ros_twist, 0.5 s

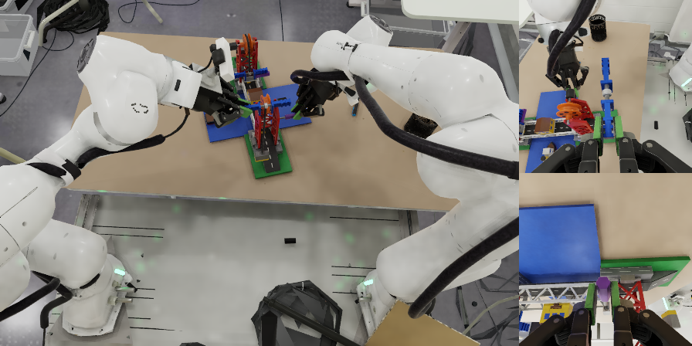R 455 -133 83, -14 48 -87, -96 -28 0, 15. L 295 8 320, 18 -74 -65, -97 -24 0, 12. Camera -224 -27 1051, 44 0 -90, 4 -100 2

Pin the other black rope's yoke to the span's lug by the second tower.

right_twist: {linear: {x: 0.000, y: 0.000, z: 0.000}, angular: {x: 0.00, y: 0.00, z: 0.00}}
right_gripper: {position: 0.000}
left_twist: {linear: {x: 0.019, y: -0.032, z: 0.000}, angular: {x: -0.01, y: -0.01, z: 0.04}}
left_gripper: {position: 0.000}
